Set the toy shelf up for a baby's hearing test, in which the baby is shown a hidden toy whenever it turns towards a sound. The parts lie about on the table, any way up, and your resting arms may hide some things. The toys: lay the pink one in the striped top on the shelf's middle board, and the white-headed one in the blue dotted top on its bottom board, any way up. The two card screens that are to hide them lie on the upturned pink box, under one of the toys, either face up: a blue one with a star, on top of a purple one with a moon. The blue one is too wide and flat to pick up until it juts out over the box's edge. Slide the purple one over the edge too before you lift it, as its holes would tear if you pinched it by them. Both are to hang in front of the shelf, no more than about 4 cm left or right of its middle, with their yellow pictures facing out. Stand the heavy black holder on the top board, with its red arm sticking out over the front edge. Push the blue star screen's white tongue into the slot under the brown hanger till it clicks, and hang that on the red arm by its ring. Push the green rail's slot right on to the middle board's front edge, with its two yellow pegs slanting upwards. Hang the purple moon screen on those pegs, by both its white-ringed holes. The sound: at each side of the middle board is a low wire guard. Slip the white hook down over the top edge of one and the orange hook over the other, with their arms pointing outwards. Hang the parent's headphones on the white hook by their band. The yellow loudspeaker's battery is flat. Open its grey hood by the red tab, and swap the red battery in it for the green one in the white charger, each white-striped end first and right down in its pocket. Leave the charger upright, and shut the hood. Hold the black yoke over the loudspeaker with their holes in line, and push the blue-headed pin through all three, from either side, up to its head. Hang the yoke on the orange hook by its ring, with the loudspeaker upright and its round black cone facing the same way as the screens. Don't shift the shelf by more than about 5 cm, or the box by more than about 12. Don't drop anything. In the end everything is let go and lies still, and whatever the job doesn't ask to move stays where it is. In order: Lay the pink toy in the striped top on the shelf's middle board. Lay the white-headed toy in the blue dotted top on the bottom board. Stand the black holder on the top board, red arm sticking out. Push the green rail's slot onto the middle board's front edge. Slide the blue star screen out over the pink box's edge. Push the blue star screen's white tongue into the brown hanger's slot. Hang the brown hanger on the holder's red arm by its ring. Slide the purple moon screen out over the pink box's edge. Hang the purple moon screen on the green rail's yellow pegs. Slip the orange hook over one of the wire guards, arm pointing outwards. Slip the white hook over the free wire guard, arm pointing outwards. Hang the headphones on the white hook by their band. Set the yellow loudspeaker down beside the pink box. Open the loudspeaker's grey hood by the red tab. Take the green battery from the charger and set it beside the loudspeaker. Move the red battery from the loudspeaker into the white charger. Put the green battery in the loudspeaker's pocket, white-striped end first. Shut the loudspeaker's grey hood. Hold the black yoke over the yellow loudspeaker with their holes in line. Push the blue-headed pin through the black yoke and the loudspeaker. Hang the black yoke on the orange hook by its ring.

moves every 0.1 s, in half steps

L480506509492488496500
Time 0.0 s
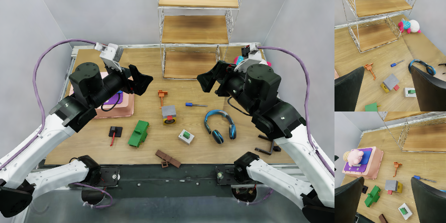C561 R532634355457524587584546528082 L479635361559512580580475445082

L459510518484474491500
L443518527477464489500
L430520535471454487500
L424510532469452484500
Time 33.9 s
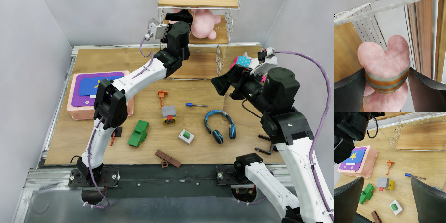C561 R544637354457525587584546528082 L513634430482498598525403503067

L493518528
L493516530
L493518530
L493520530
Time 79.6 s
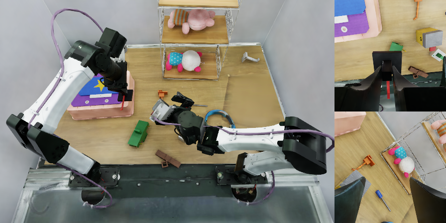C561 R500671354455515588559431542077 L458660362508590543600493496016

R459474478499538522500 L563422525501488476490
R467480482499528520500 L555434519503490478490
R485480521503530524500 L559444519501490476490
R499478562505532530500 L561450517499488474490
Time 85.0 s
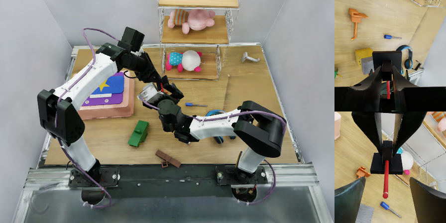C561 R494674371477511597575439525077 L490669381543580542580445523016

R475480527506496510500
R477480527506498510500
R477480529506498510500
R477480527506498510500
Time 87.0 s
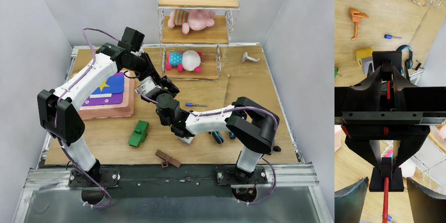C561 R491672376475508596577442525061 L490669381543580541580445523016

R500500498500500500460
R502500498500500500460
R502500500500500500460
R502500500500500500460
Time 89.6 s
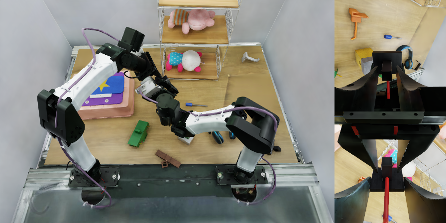C561 R491673377475508596577442525056 L490669381543580541580445523029

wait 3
R520476501502504506490 L496492498
R540454504503506514490 L492482498
R560432507505508520490 L490474498502500498500
R556424509507508522490 L488472497
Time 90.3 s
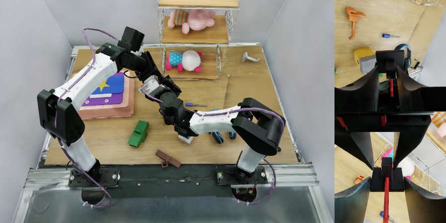C561 R494671376473509596578443527056 L491668381546579541579442522030

R561412515507512526490 L478470495
R575402524509518528490 L466476496500496508500
R591394530509524530490 L456482494495494512500
R604382539510530533490 L442484489493494516500
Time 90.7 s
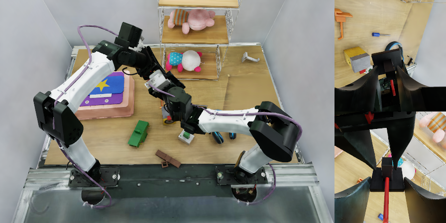C561 R496664376466508594579448533056 L494660381553573543575435516030

R598400539511534529490 L439502487489492519500
R606392545511542531490 L423506484487490523500
R602404545511546527490 L421520482485488527500
R614388552511550531490 L413516480485488527500
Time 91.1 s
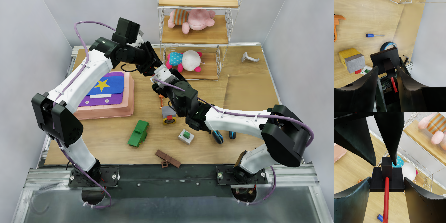C561 R498661377463510592579452537056 L494656382556570545573433514031

R610388547515550531490 L415522476483488527500
R604388545517550529490 L419530474481490529500
R590392536519546529490 L429532475481490527500
R547394520517526529490 L465516484491496516500
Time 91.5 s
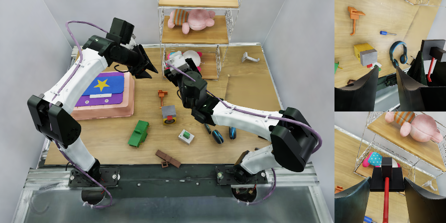C561 R513653384483505598588456518056 L485659379547578542578442522030

R527392523513514529490 L480504491498498510500
R529388529511512529490 L486498495500500506500
R534378538511514531490 L488496497
R536380540509514530490 L492492500
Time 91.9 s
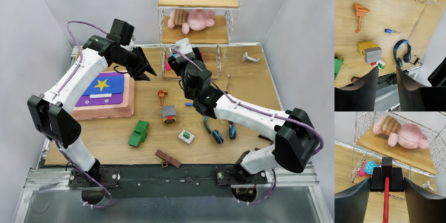C561 R516641389489501599593465510056 L484661378544581540580445523030

R528396535507510526490 L496490504
R524398537507510528490 L498488506
R520404537505508526490 L500488506
R516404541505508528490 L500490504
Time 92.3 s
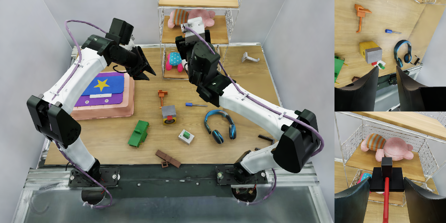C561 R522627395497496600597477502056 L483660378544580540580445523030

R506430532503504520490 L502494502
R504436536503504522490
R502440540501506522490
R504430548503508526490
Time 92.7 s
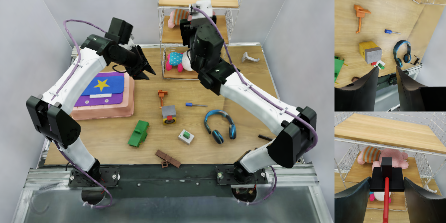C561 R524618400502495600599486498056 L483659378544580541580444523030

R504434540505506524490
R506446534505504518490
R504456534503502512490
R500460536504500508490
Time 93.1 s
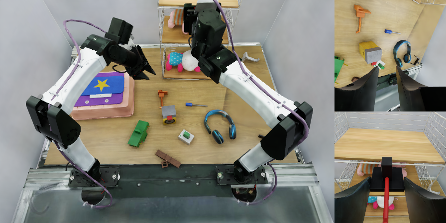C561 R526612405506494600600493494056 L483659378544580541580444523030

R496464534504498508490
R495468528504496506490
R493466524504496506490
R493464522506496506490
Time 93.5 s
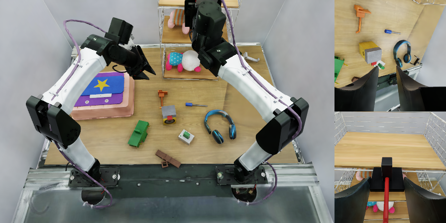C561 R527609410507495600600495493056 L483659378544580541580444523030

R493464520506496506490
R493466520506496506490
R495468518506498506490
R493470514506498506490
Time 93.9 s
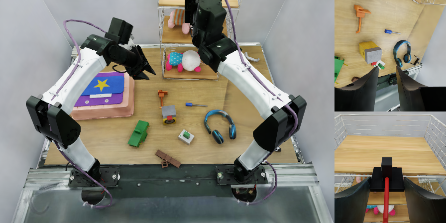C561 R527608412506495600600495493056 L483659378544580541580444523030

R494474508506498504490
R494474506506496504490
R494474504506496504490
R494472504506496504490
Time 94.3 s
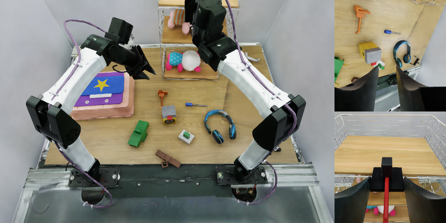C561 R527607413506495600600496494056 L483659378544580541580444523030

R494476504506498504490
R496484502504498504490
R498494502
hold
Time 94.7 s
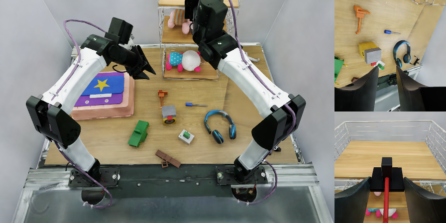C561 R526605413505493600600498495056 L483659378544580541580444523030

hold
hold
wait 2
R501502520
R500506540
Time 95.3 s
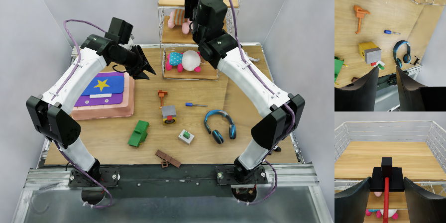C561 R526604414505493600600498495056 L483659378544580541580444523030

R500506540
R498514542
R494512534
R494502532
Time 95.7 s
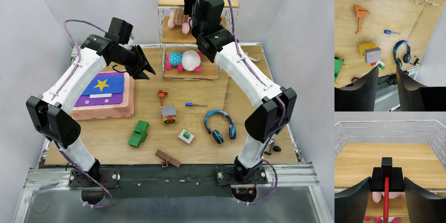C561 R527606421506494600600498494056 L483659378544580541580444523030

R497500526
R497506518
R497512512
R496514508
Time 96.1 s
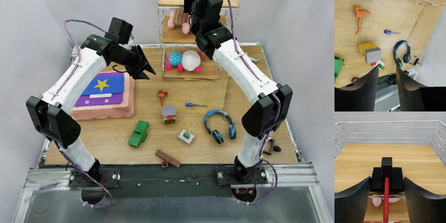C561 R526607424505494600600498495056 L483659378544580541580444523030

R498516508500500500490
R498518510
R498520508
R498522506502502502490
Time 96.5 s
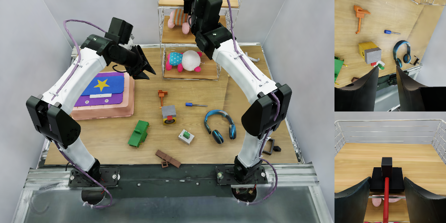C561 R526608425505494600600497495056 L483659378544580541580444523030

R498518504
R498518504
R500516502
R500516502
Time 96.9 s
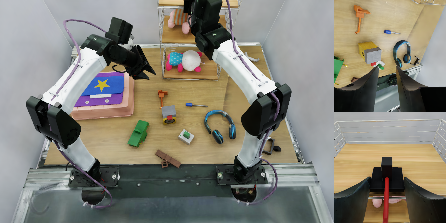C561 R526608425505493600600498495056 L483659378544580541580444523030

R500518502
R500518502
R500516502
R502504500
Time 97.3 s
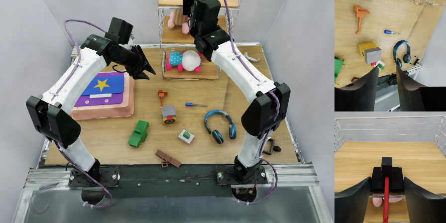C561 R526610426505493600600498495056 L483659378544580541580444523030

hold
hold
hold
hold
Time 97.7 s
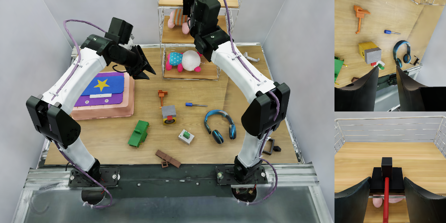C561 R526610426505493600600499494056 L483659378544580541580444523030

R500500498500500500518
R500500498500500500518
R500500498500500500517
R500508498
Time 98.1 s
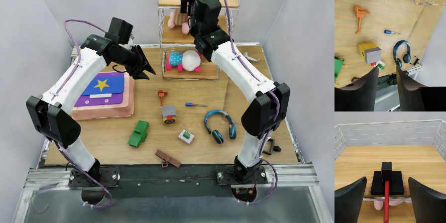C561 R526608426506490599600501494072 L483659378544580541580444523030

R500514498494500496500
R500514498492500496500
R500516498492500496500
R500514498492500496500
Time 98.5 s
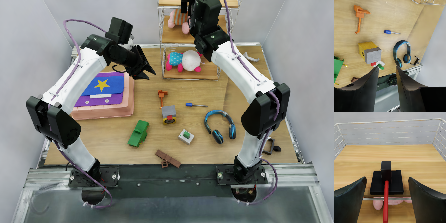C561 R526609426506491599600500494072 L483659378544580541580444523030

R500512498494500496500
R500506498
hold
hold
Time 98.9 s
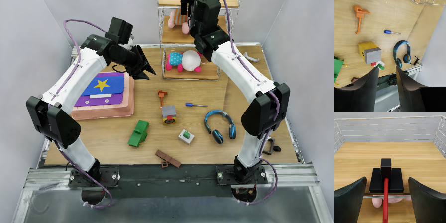C561 R526610426506493600600499494072 L483659378544580541580444523030

hold
R497498480
R494494460
R493490434
R490484415
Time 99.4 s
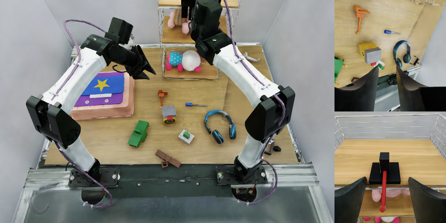C561 R526610420506494600600498494072 L483659379544580541580444523030

R491484433
R495482432
R497488432
R493502444
